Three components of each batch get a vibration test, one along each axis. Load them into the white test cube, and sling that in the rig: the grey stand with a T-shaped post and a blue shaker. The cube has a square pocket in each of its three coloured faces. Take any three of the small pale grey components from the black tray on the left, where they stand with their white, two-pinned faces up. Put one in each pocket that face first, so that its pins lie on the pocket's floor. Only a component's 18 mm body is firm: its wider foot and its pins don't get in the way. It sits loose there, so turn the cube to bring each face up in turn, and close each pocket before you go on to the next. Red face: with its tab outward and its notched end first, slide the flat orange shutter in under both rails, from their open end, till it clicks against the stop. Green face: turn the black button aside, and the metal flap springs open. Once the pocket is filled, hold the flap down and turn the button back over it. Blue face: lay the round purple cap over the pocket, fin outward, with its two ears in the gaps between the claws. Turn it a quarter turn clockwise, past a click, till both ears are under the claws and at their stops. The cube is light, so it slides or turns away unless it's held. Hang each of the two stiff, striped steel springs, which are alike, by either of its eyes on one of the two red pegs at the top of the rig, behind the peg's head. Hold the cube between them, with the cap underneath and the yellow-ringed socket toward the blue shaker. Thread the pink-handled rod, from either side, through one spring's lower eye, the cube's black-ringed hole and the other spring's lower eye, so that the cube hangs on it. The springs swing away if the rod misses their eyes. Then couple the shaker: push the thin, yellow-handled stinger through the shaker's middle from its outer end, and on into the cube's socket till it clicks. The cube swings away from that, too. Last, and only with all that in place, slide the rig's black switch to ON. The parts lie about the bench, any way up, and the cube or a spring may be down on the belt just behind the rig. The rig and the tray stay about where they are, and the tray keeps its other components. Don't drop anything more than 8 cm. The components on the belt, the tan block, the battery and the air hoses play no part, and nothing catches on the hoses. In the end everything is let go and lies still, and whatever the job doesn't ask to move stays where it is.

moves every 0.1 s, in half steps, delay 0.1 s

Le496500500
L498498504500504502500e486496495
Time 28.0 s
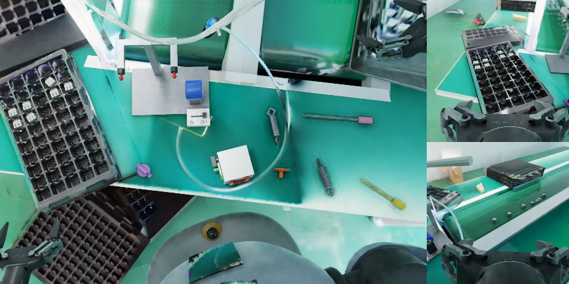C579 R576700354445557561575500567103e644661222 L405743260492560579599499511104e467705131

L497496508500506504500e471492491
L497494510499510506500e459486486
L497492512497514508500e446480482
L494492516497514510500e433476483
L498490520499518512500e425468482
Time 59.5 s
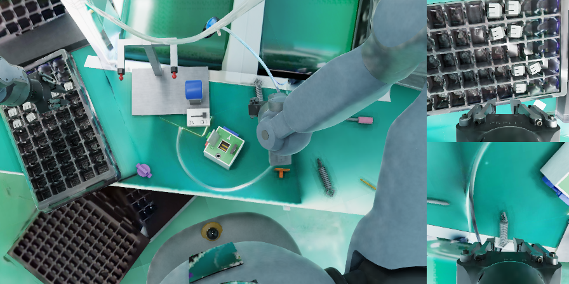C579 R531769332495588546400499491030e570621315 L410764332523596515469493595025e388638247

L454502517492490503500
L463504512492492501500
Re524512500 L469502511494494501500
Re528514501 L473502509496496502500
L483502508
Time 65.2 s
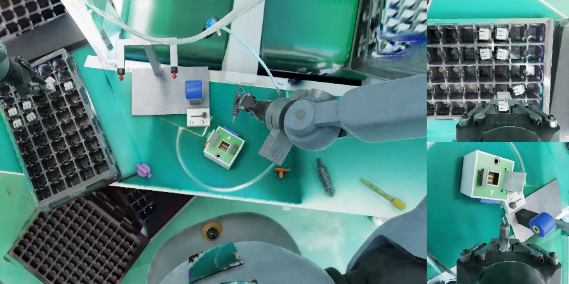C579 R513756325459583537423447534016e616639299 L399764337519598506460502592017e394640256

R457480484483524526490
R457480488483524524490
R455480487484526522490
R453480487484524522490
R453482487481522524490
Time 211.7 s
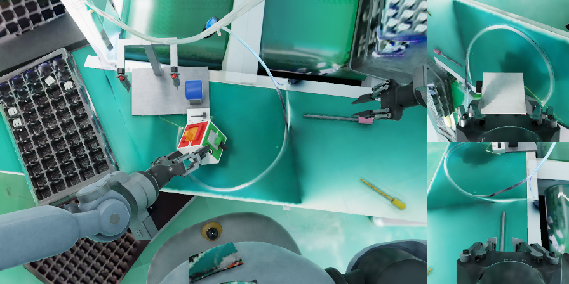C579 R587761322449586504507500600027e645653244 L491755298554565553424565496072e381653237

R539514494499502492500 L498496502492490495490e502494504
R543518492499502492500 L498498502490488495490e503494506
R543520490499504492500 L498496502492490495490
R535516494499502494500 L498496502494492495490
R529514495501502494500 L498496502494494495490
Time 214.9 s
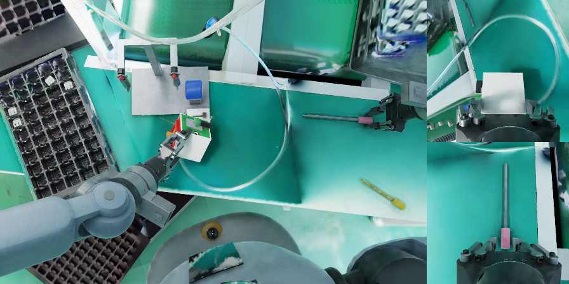C579 R597780320466594504511499599023e644651252 L485753302540573555465568435072e379658232

R500500502500498500487 L491498507485470486490
R500500502500500500492 L487500509487470487490e503498506
R500488502500500500492 L489496511487468487490e503492510
R498476502500500500492 L485496511487468489490
R497468508 L493496509491476489490
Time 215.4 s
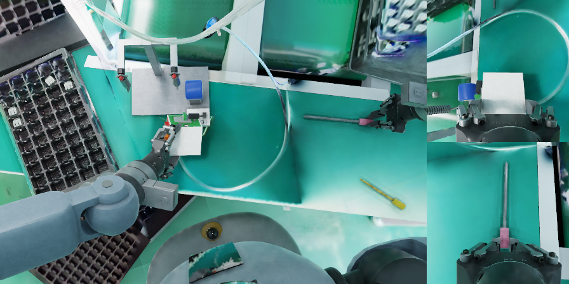C579 R598778319466594503510500599015e644651251 L482753304532577556499559419072e380659233

R495468508 L495500506495484493490
R495472508 L493498507496488496490e511462529
R495476506 L491498507498490498490e508470521
R497480506 L491498507498492498490
R497482506 L496498504498494498490
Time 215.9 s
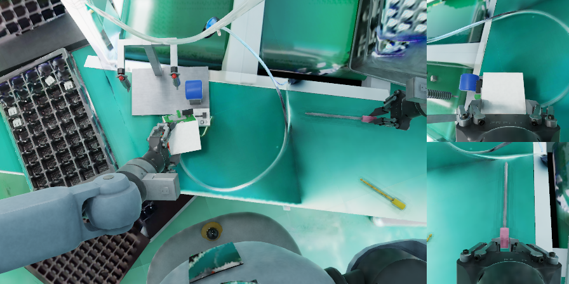C579 R597772320466594504510500599015e645653246 L481753304530578556512555417072e381654238

R497488506 L495498506e508478517
R497488506 L493500505496488498490e510476519
R498486504 L489498509494482495490
R497484506 L491496509495482493490
R497488506 L493500505497486494490e507486511
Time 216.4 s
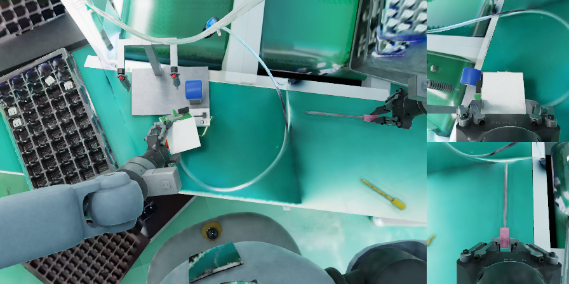C579 R597770320466594504510500599015e645653244 L480752305527579556522551417072e382652240

R499492506 L495500506500494498490e507480515
R500496504 L495498506
R500498504 L496500504
R498498504 L496500504
R498498504 L498500504
R500498504 L498498504
R500498504 L498498504
R500498504 L498500504
R500498504 L498500504
R500498504 L498500504
R500498504 L498500504
R500498504 L498500504
L496500504
hold
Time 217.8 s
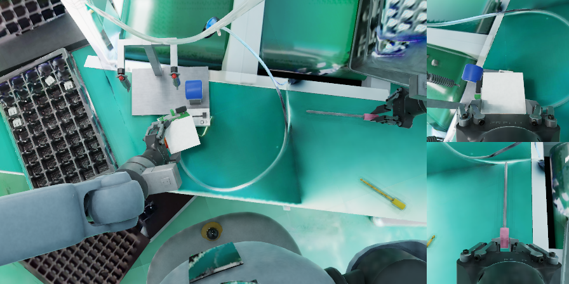C579 R597769320466594504510500599015e645653244 L480753306526579556527550418072e383651241

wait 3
R473484505 L496498502496490496490
R449470511500496500490 L494498503495482493490
R430460513502494502490 L496500504495480491490e507494511
R453474507 L498500502495486493490e510476519
R451478505500496502490 L495498506496486496490
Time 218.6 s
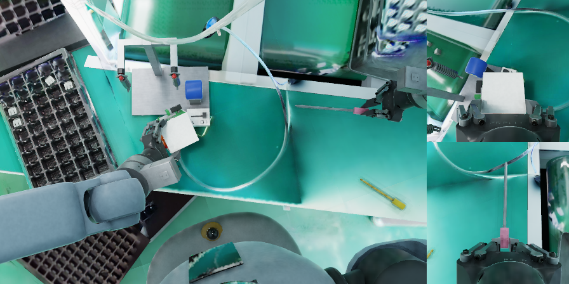C579 R587763323466594504509498600015e645653247 L478752306523580556540545420072e383650242

R441474510 L493498507495480493490
R430468513500494502490 L494500501493480491490e509486513
R451480507 L496500504497486494490e512468521
R451482507 L493498505498486496490
R441480510500496502490 L494500503495482493490
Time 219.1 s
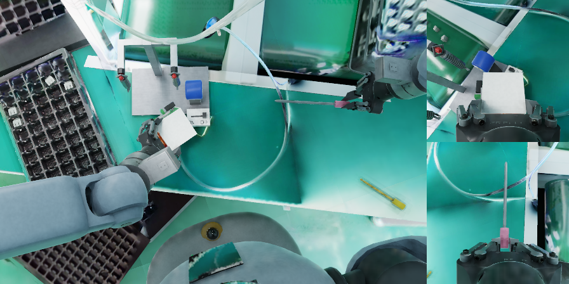C579 R575758325465594503507499600015e644652253 L477752308519581556554539425072e385647244

R428476513502494502490 L496500504495480491490e511482515
R453484509 L498500504497486494490e516466524
R451486507500496500490 L493498505498486496490
R441486510500496500490 L491498505497480494490
R431484511500494502490 L496500504495480491490e509486513
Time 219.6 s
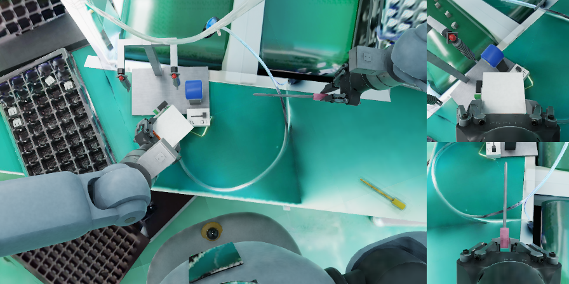C579 R561753329465593503504498600015e641649262 L475752309515582556568533434072e387645247

R453490507 L498500504497486494490e514476518
R453492509 L493498505498486496490
R441492510500498500490 L492500503497480494490
R431490511500494500490 L496500504497480492490
R453496505 L498500504497486494490e504496504
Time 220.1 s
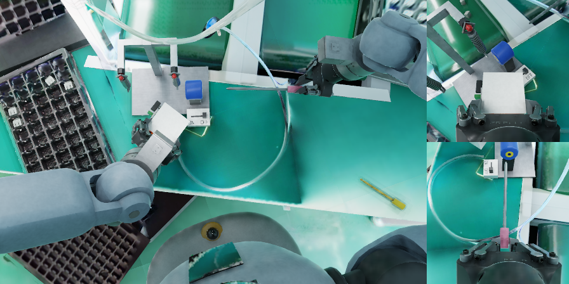C579 R545750332463593502501498600015e635646275 L473752310511583555580526446072e388644249

R455500509500496500490 L496500502497484494490e505496507
R442502512 L493498505499480494490
R430500513500496502490 L495500506497480492490
R455504507e463478542 L500502502497488494490
R471506505e471478531 L493500505497480492490
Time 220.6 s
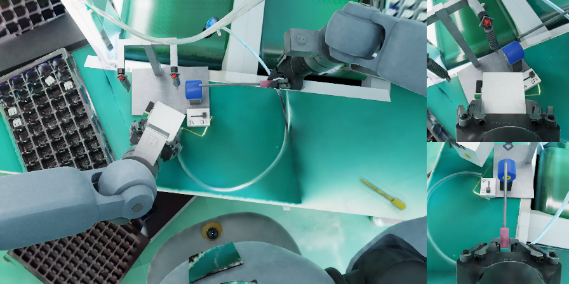C579 R529749335462592501497498600015e626642288 L472751311507584554589519459072e388646249

R475506507500498498490 L490500503495468487490
R483504504 L489500507497464486490
R498504500 L491500507497464486490
L491500507495466487490
L493500509497466488490
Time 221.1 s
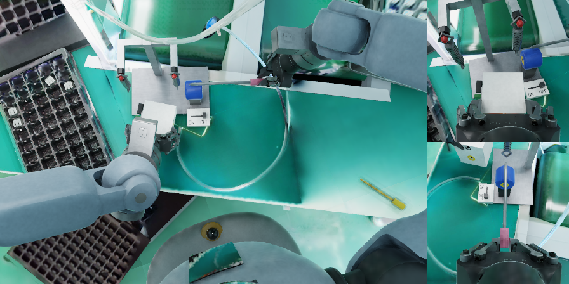C579 R526750336463593501496498600015e622639293 L468751312500585553599507490072e388650249

Re494484503 L496500524499474490490
Re491480505 L497502534499482494490
L495500550500490496490
L499502550
L497502544
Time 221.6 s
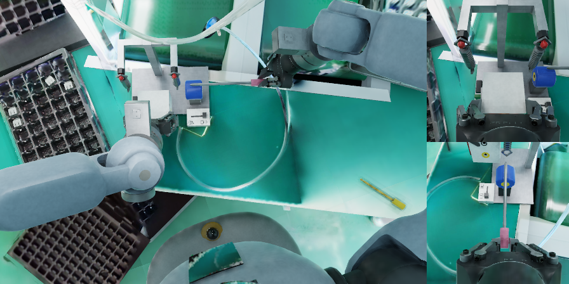C579 R526750336463593500497498600015e621637293 L467751320497585552600501504072e390652252

L500500524
L500500518
Re491482505 L504500521
Re489480505 L502498524e511492513
L500498518
